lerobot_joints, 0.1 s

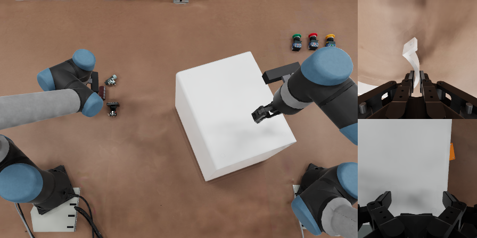R joints -204 -118 114 -89 -90 17, 175 -249 344, 5 3 -100, 30 -95 -1, 85. L joints -159 -81 130 -115 -71 38, 383 491 54, -8 50 -86, -99 -15 1, 9. Camera -96 24 1029, 36 0 -93, -1 -100 0
{"right_j1.pos": -203.9, "right_j2.pos": -118.4, "right_j3.pos": 114.2, "right_j4.pos": -89.1, "right_j5.pos": -90.4, "right_j6.pos": 16.6, "right_grip.pos": 100, "left_j1.pos": -159.4, "left_j2.pos": -81.0, "left_j3.pos": 130.4, "left_j4.pos": -115.4, "left_j5.pos": -70.6, "left_j6.pos": 37.8, "left_grip.pos": 11}

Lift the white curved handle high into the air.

{"right_j1.pos": -203.9, "right_j2.pos": -118.4, "right_j3.pos": 114.2, "right_j4.pos": -89.1, "right_j5.pos": -90.4, "right_j6.pos": 16.6, "right_grip.pos": 100, "left_j1.pos": -159.4, "left_j2.pos": -83.2, "left_j3.pos": 129.4, "left_j4.pos": -112.5, "left_j5.pos": -70.6, "left_j6.pos": 37.8, "left_grip.pos": 0}
